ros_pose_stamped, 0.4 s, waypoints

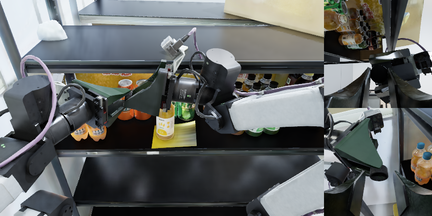R 207 67 567, 7 99 12, 98 -4 -18, 47. L 208 87 568, 85 -52 -3, -5 -13 99, 28. Camera -243 1 862, 81 -1 -59, -1 -100 0
right_pose: {position: {x: 0.2069, y: 0.0668, z: 0.5667}, orientation: {x: -0.524, y: -0.407, z: -0.497, w: 0.559}}
right_gripper: {position: 0.0470}
left_pose: {position: {x: 0.2081, y: 0.0873, z: 0.5676}, orientation: {x: 0.648, y: 0.308, z: 0.382, w: 0.583}}
left_gripper: {position: 0.0278}

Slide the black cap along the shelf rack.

right_pose: {position: {x: 0.2053, y: 0.0666, z: 0.5688}, orientation: {x: -0.520, y: -0.408, z: -0.501, w: 0.559}}
right_gripper: {position: 0.0025}
left_pose: {position: {x: 0.2081, y: 0.0873, z: 0.5667}, orientation: {x: 0.649, y: 0.309, z: 0.380, w: 0.582}}
left_gripper: {position: 0.0000}
